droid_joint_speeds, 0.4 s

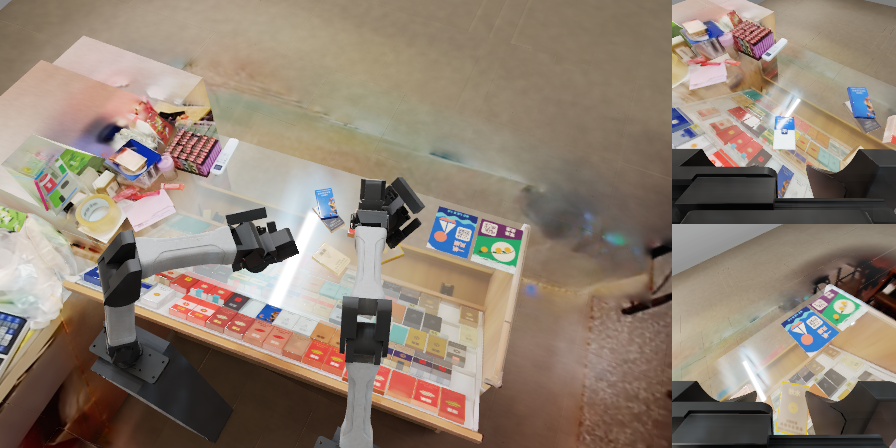R joints 20 134 121 -39 31 45, 562 -162 108, 68 -29 -67, -52 -84 -15, 74. L joints -42 110 89 -63 -43 -80, 334 115 104, 52 46 -72, 65 -76 -2, 73. Camera -100 -317 1223, 47 22 -86, 42 -91 0

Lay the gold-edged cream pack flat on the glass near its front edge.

[0.03, 0.16, 0.20, -0.20, 0.05, 0.17, 0.00, 0.00, 0.00, 0.00, 0.00, 0.00, 0.00, 0.02]
